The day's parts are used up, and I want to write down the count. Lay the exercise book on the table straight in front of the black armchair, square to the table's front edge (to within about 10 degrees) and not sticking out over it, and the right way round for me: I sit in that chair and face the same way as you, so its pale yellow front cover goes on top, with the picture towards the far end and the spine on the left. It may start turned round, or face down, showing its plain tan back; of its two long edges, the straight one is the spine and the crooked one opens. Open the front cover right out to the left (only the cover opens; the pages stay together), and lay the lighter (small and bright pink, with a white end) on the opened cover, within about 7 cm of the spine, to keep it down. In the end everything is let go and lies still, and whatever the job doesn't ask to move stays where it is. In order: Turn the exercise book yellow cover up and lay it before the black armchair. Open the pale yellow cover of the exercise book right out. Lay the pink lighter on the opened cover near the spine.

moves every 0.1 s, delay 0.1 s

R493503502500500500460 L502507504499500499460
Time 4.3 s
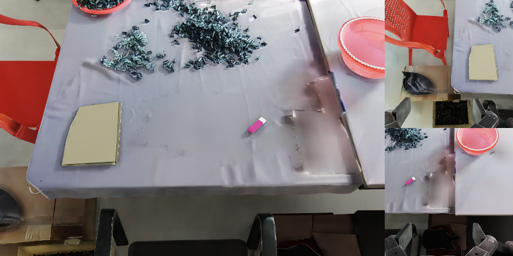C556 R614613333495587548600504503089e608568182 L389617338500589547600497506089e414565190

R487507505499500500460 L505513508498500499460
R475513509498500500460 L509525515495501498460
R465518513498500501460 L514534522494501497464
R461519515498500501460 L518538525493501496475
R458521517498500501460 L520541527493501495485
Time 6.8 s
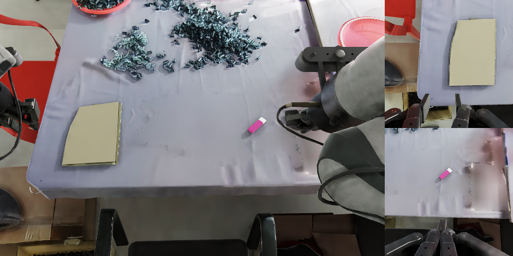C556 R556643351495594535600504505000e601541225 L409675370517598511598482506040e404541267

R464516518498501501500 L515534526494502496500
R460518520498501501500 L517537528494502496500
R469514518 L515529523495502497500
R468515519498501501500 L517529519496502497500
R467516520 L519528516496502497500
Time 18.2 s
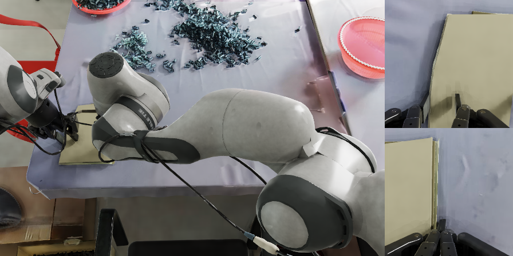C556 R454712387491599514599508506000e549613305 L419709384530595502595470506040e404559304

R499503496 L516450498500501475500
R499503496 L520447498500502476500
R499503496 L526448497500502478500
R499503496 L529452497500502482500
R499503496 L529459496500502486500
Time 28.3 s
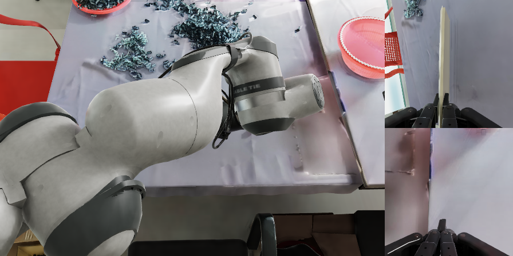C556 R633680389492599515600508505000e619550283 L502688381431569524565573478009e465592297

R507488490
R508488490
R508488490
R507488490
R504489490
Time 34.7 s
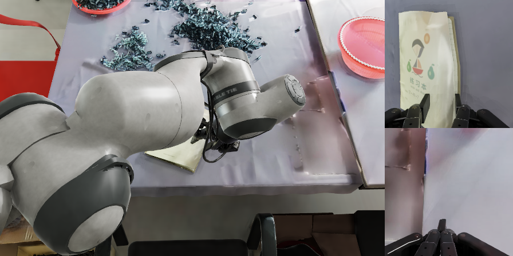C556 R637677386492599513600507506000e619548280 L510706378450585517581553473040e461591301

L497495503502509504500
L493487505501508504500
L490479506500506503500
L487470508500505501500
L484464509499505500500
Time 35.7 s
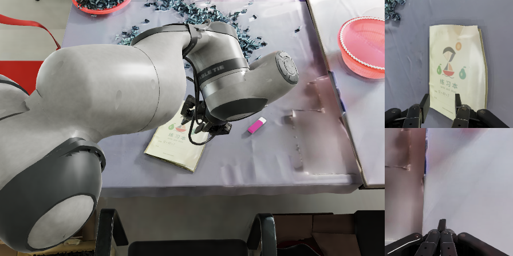C556 R637677386492599513600507506000e619548280 L500687384453586521580552470040e453576298

L471482505495503495500
L479489502495503496500
L486494499496504497500
L491497499496504497500
L495498498497504498500
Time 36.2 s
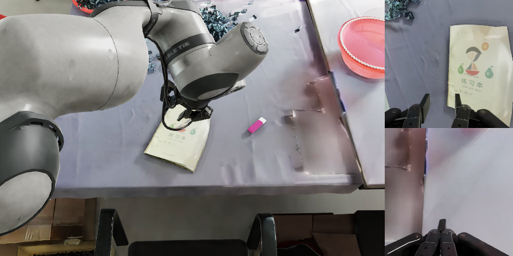C556 R637677386492599513600507506000e619548280 L491682387457588518583547469040e446568298

L495497500497504498500
L495497501497504497500
L495496502497504497500
L494495503497503497500
L496496502497503498500
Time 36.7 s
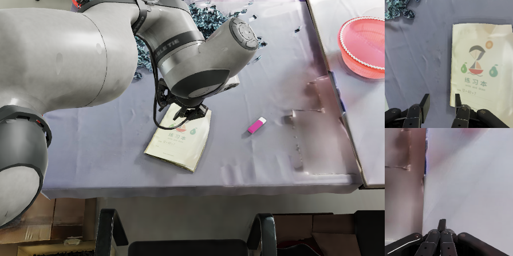C556 R637677387492599513600507506000e619548280 L488681388459590518584544468040e444566297

L499497500497504499500
L501498499498504499500
L503499499498504499500
L503499499498504499500
L502499500498503499500
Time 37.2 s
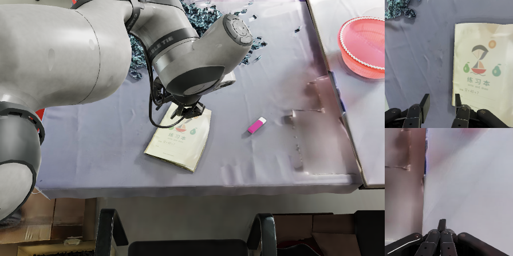C556 R637677387492599513600507506000e619548280 L488681388460590517584543467040e442565297

L502499500498503500500
hold
hold
hold
hold
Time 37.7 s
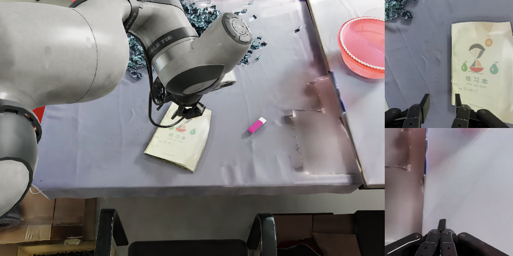C556 R637677387492599513600507506000e619548280 L488681388461591517583542464040e442565297

hold
R491501498500501501540 L496502501499499497460
R483502497500501502540 L491504500498499495460
R469503495499503502537 L484509499496499491464
R458505492499504503527 L478512497495500487474
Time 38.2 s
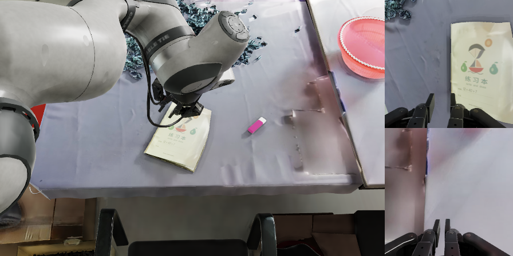C556 R634677387492599512600508505021e618548280 L487682388465592515585538464017e439564298

R451505489499505504518 L475513494494500486484
R449504487500505504509 L473512492494500485494
R449503486500506504500 L474512490494500485500
R450501484500506503500 L475512489494500485500
R462499485501505503500 L481509490495500488500
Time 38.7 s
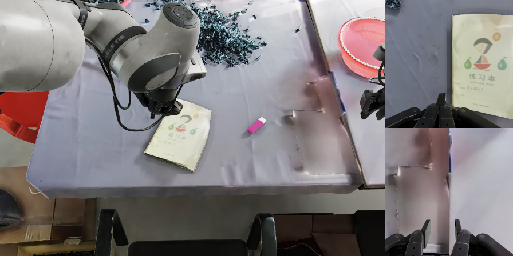C556 R616681385489599510599511500040e615548281 L478687388483598507591519462001e431561299

R462498485501505503500 L483509490495500488500
R461498485501506503500 L484510491495500488500
R456499484500506503500 L483512491495500487500
R463498486500505503500 L485510493496500490500
R462498485500505503500 L490513493497500492500
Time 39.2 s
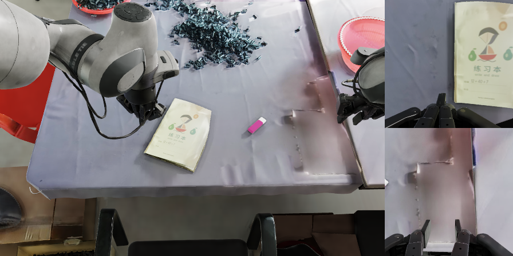C556 R601682383486599510599514495040e611547281 L471692386498600500592502461001e423559300

R461499485501505503500 L497515492498500493500
R457500485501506503500 L503519491498500493500
R464499486501505502500 L504517492498500495500
R463499485500505503500 L505516495499499497500
R462499485500506503500 L507516498
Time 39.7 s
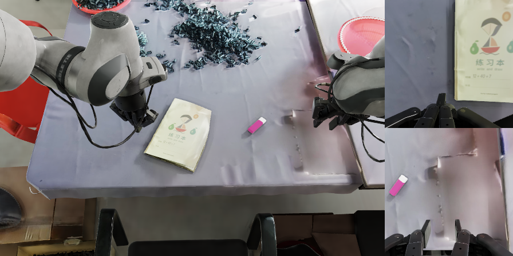C556 R586684380484598510598517490040e607547281 L469696383505600498592494461001e420559301

R458499485500506503500 L509516499
R465499487500505503500 L508514499
R463499487500505503500 L507512500
R462501487500506503500 L505509501
R458502487500506503500 L504507502
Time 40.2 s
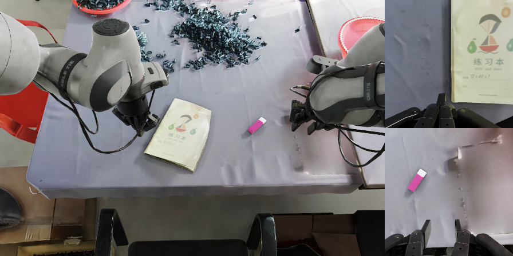C556 R572684377482598510597520485040e604547281 L471699382506600498592493461001e421560302

R465502488500505503500 L504506502
R463503488500505503500 L504506502
R462505489499506504500 L504506502
R457506489499506504500 L503504502
R464505490499505504500 L502502502
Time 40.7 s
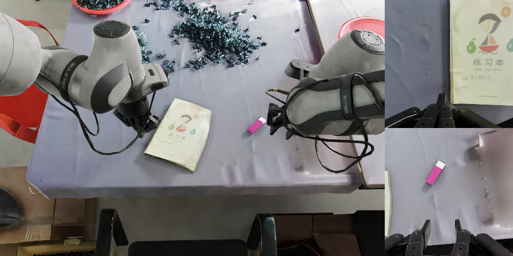C556 R557685374480597511595522479040e600548282 L472700382507600498592493461001e421560303

R462505491500505504500 L501500503
R460504492500506504500 L500499504
R455505492499506504500 L500499503
R463504493499505504500
R462504494499505504500
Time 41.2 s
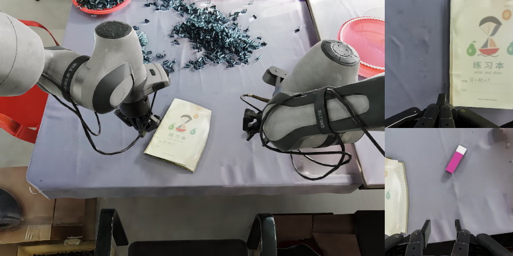C556 R542687370477597511593525474040e596549284 L472700383506600498592493462001e422561303

R461504495499505504500
R457505495499506504500
R464504496499505503500
R463506496499505503500
R463507497499505503500
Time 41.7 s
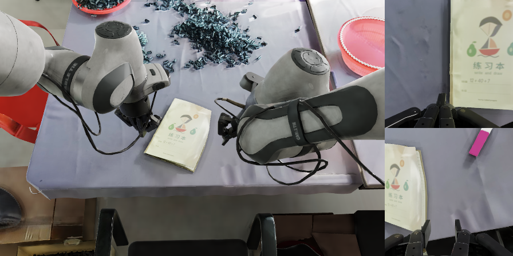C556 R527689368474596511591528469040e592551286 L472700383506600498592493462001e422561303

R461508498499505503500
R468507499500504502500
R472510501500503501500
R478512503
R481513504500502501500
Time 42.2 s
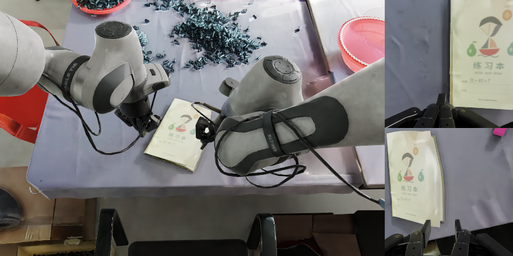C556 R514691366472595511589530465040e587554289 L472700383506600498592493462001e422561303

R483513504
R486511504500502501500
R490509504
R492507504
R494507504
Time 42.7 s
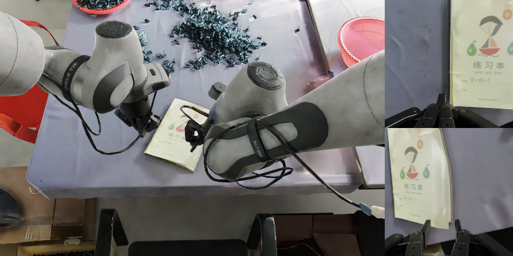C556 R509695366472595511588531464040e583558292 L472700383506600498592493462001e422561303

R495508504
R495508504
R495508503
R497506503
R498503502
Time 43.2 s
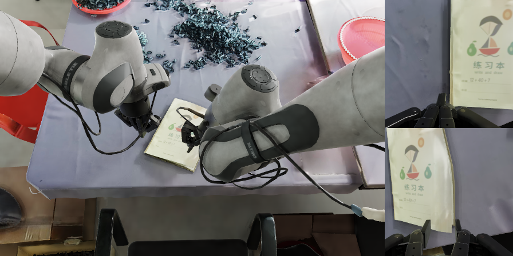C556 R507698367472595511588531464040e582559294 L472700383506600498592493462001e422561303

R500501502
hold
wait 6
R499507499 L499506500
R498513500 L498513500
R497520500 L498520500
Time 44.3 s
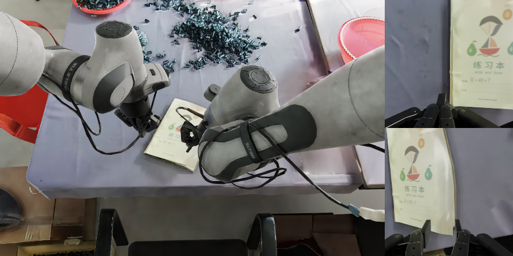C556 R507699368472595512588531463040e581561295 L472701382506600498592493462001e422561304

R497523500500499500500 L498525500
R496522501 L499526502
R496516503 L500522505
R497513503 L501518506
R498510503 L501515507
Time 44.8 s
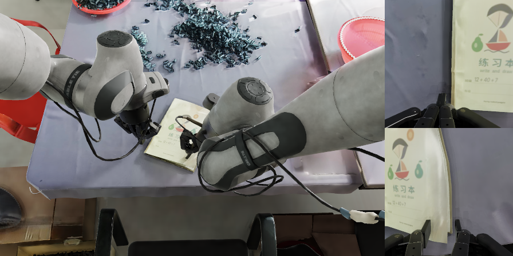C556 R506707367472595512588531463040e579564299 L471707381506600495593493463001e422564306

R498509503 L501514507
R498506502 L501512507503501499500
R498505502 L501511507502502499500
R498505502 L501510507
R499505502 L501510508503502499500
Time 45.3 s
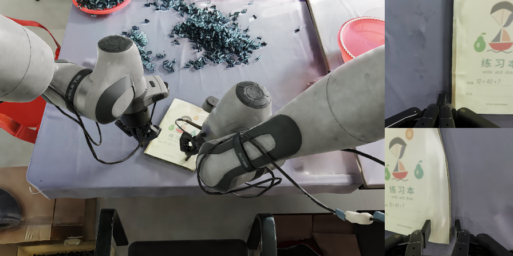C556 R506709367472595512588531463040e578566300 L471710381506600495593493463001e423565307

R499506502 L501511507503502499500
R499505502 L501510507503502500500
R499504502 L500510507503502500500
R499504502 L500508507503502500500
R499504501 L500507507503502500500
